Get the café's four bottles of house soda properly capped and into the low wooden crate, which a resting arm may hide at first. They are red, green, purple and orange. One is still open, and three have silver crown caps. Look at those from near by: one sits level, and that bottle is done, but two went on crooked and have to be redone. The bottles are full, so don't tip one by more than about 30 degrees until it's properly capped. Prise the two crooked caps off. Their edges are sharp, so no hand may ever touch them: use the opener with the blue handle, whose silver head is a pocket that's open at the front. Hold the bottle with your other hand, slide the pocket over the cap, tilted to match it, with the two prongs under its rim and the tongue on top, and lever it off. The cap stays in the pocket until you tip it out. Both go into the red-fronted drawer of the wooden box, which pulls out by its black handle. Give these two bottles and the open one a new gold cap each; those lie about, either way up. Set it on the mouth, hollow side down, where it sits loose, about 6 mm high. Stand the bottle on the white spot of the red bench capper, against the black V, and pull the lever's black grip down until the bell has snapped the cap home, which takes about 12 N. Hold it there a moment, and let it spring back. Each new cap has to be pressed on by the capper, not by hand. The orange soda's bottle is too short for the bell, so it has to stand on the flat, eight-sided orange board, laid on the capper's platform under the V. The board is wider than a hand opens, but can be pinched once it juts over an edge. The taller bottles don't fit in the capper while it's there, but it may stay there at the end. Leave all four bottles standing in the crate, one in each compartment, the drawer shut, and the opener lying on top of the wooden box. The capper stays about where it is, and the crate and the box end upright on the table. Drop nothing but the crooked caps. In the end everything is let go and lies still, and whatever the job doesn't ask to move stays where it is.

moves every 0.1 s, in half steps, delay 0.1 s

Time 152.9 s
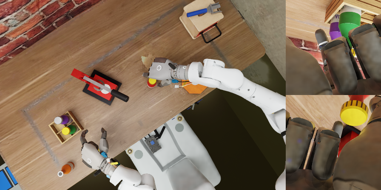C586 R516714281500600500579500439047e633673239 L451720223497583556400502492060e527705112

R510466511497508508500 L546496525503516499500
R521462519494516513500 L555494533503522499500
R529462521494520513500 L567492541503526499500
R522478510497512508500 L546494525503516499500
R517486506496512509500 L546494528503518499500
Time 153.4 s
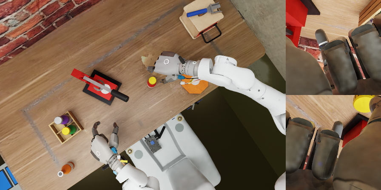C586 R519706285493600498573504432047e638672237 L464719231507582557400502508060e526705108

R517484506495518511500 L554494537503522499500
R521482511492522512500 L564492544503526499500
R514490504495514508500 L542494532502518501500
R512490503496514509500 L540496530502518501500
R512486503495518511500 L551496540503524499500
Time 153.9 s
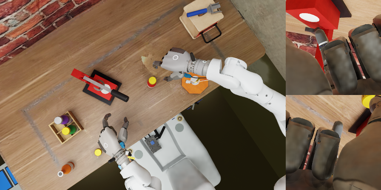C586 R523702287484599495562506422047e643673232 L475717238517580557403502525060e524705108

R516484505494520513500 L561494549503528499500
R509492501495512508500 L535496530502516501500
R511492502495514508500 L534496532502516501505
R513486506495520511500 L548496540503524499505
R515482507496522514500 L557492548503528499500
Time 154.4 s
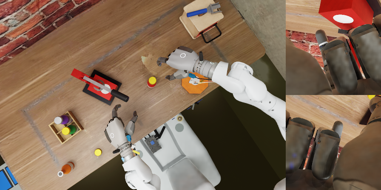C586 R526699289475597494549507413047e645676227 L487716247527579555409502542063e520706110

R509490501496512509500 L554492549502526501500
R504496498 L556492550503528499500
L553494546503526499500
R498496499 L530498531502516501500
R498496499 L527500525502514501500
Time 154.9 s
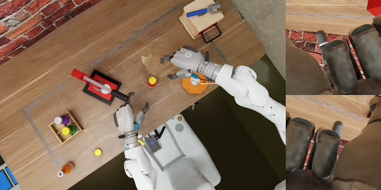C586 R528698290470595494542508410047e647678223 L500714258540577550421501561064e513707117

L527500525502514501500
L527498525502512501500
L523498520500510500500
L521500516500510500500
L515500514500508500500
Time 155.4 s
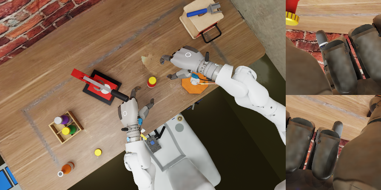C586 R528698289470595494542508410047e647678223 L506713263545576547427500569064e510707121

L511500512
L512500510500506500500
L514500511500506500500e484498511
L511502512500506500500
L507502507
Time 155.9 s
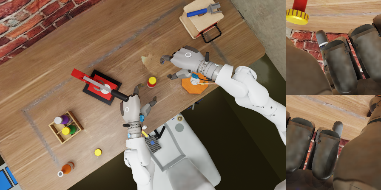C586 R528698289470595494542508410047e647678223 L509713266547576545431500572064e508707124

L505502503
hold
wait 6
L495528508
L487556516
L486562515
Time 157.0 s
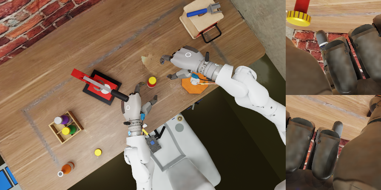C586 R528698289469595494542508410047e647678223 L510716268548576545432500573064e507707125

L482562517
L486566522
L486560517
L503548525
L517538537
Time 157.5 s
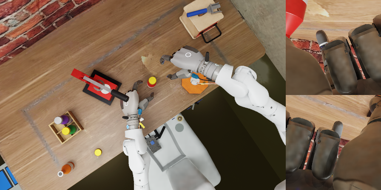C586 R528698289469595494542508410047e647678223 L507731272547576544432500573064e506706127

L520524525
L525512521499502502495
L527504525502500501495
L532502528
L519506515498500499491
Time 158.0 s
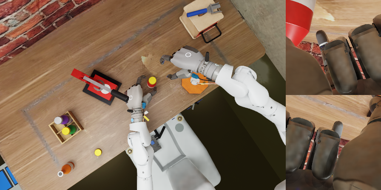C586 R528698289469595494542508410047e647678223 L512735279547576545432499573062e507706133

L507502504498500499495
L502498501500500500491
L502498501500500500491
L500498500500500500491
L500498500500500500491
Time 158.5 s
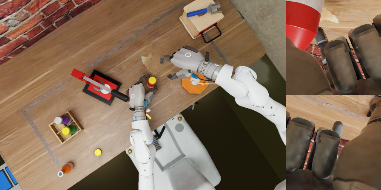C586 R528698289469595494542508410047e647678223 L513735280547576544432500573045e508706135

L500498500500500500491
L500498500500500500491
L499498502500500500495
L499498502500500500495
L499492502500500500495
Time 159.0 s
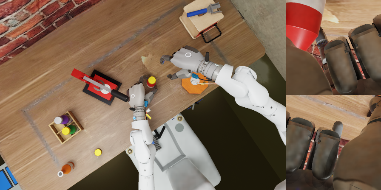C586 R528698289469595494542508410047e647678223 L513735280547576544432500573041e508706135

L500486500502500501505
L499468502
L502454501
L502464501
L503480502
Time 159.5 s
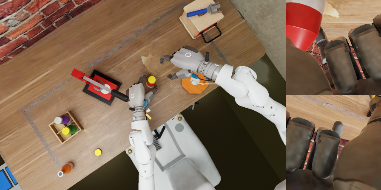C586 R528698289469595494542508410047e647678223 L513731280547577544432500573041e508706135

L502494501
L502494501
L502494501
L502494501
L502494501
L502494501
L502496501
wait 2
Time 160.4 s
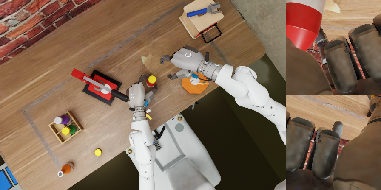C586 R528698289469595494542508410047e646679222 L513729280547576544432500573041e508706135

R484488478497508508500 L496498500500498500490
R470478454495516518500 L489496495
R469482449495512518500 L489496495
R470486447493514519500 L474496488500492500490
R464478448493518522500 L463492483498488499490
R467482452494512517500 L466494486498490499490
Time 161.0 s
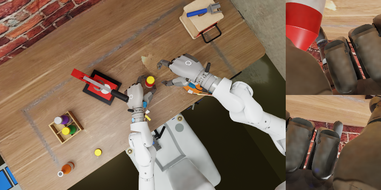C586 R522692281455589497528510405047e644685216 L510728279546576546429500571041e508706134

R465482454494512517500 L455488481500488500490
R460476455496516521500 L439484473500484500490
R463480455495512518500 L447488475500486500490
R463480457494512517500 L447486475500486500490
R461472461494516520500 L440484471500484500490
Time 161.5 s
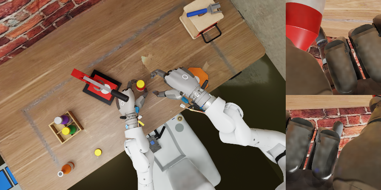C586 R514687272442581500514510401047e636693208 L500724274541576550422500563041e509707129

R459470460495512518500 L439484473500484500490
R461470461495512518500e453522484 L439484473500484500490
R460464462496514521500 L436484471500482500490
R463466462494512520500 L439486473499484502490
R463464462494512520500 L439486477500484500490
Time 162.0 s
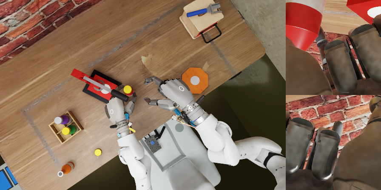C586 R506680264429571506498507400047e624700202 L486720268533576556414500552041e510707126

R463458465495516523500 L435486479500484500490
R466466468495512518500e429522426 L441488481500486500490e486500496
R466472471494512517500e430516410 L450496496500492500490e478498505
R472478477494514517500 L456502510
R470482476495510516500 L455504514
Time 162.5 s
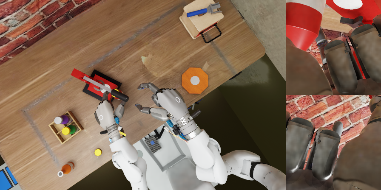C586 R499671258420558514484502401047e609704189 L474718265529576559410500543041e508707125

R479488481495506511500e462498433 L466506509
R483490486496506509500e466494428 L479504503
R487494491495508508500 L490502501
R488496492496508507500 L493502500
R487492491497506508500 L494500501
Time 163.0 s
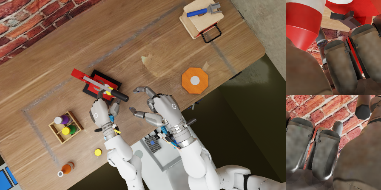C586 R495667255416550519477497403047e600703175 L469719266528576559410500543041e505706127

R487492491497506508500e479490458 L496500500
R485494490496504507500e478490460
R487496491497504505500
R492496495
R494500494
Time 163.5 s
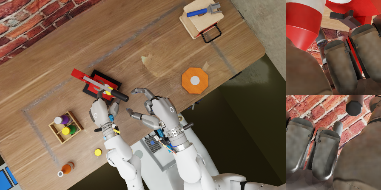C586 R493664254414546522472494404047e595702168 L469719266528576559410500543041e505706127

R498502496
R498502496
hold
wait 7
R491502511 L490502508
R481504521 L480502516499498502490
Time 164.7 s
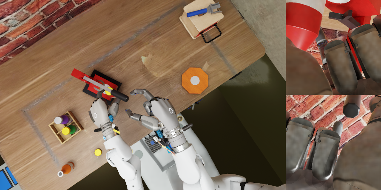C586 R492665254414546522473494404047e595701168 L468719267528576559410500543041e505706127

R475504524 L472500518
R474504521 L473498516
R483502515 L482498510
R486502510 L483498508
R485502509e493502519 L485498509
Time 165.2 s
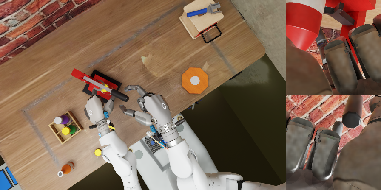C586 R487667257414546522473494404047e591701170 L463719270527577558409500542041e502706131

R484506506e493502522 L483498508
R487502506 L487498506
R493500503 L488500507
R498498503 L487502509
R501496503 L488500507
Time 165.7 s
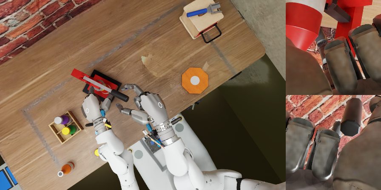C586 R484668258414546522472494404047e590701172 L459719271527577558409500542041e500705133

R501496503 L493502503
R501496503 L499504502
R501496503e500502512
R501496503e501502513
R499494502
